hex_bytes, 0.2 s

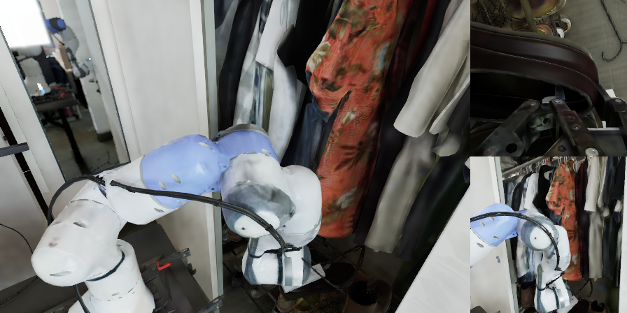R 185 902 595, 10 99 14, -94 14 -32, 32. Camera 737, 0 54 84, 100 0 0

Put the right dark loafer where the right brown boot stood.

7C37A15C58087FB7FBFFF
